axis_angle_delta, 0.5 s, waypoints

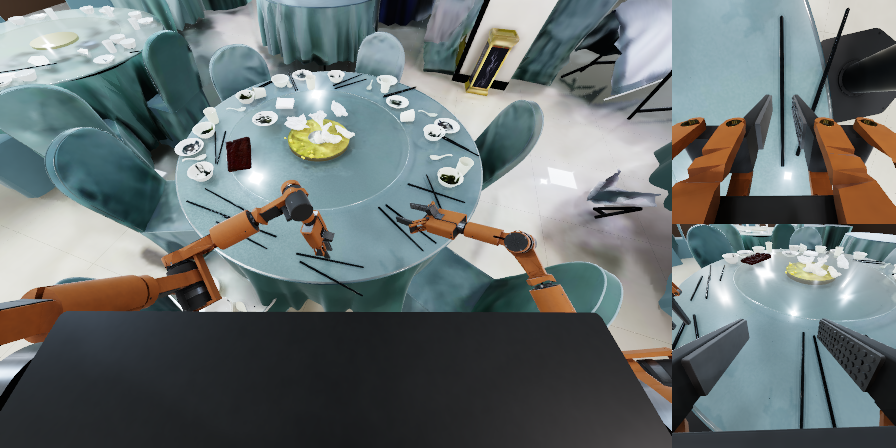R 521 -243 177, 62 62 -49, 71 -70 2, 71. L 416 23 77, -6 -26 -96, -98 21 0, 23. Base. Camera 58 -1 823, 54 -1 -84, 0 -100 1

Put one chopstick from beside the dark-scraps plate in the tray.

right position: 0.0 0.0 0.0; rotation: 0.06 -0.64 -0.77 0.1; gripper: 7.3
left position: 0.1 0.3 -5.7; rotation: 0.99 -0.08 -0.07 0.2; gripper: 2.4
base: 0.0 0.0 0.0
